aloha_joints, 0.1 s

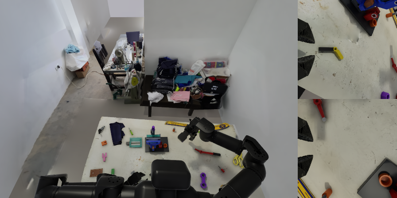R joints -93 -54 99 -113 9 17 79, 460 -209 102, 11 -6 -99, 72 69 4, 28. L joints -41 96 -109 -163 39 18 30, 161 102 47, 47 -55 -69, -78 -62 -3, 25. Camera -62 75 1182, 63 3 -77, 7 -100 1
[-0.721, 1.681, -1.900, -2.840, 0.674, 0.315, 0.517, 0.26, -1.622, -0.947, 1.729, -1.981, 0.164, 0.297, 1.386, 0.30]

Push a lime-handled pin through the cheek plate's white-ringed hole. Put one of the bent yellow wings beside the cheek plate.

[-0.721, 1.681, -1.900, -2.841, 0.674, 0.315, 0.517, 0.28, -1.543, -0.941, 1.661, -1.719, 0.131, 0.212, 1.378, 0.30]
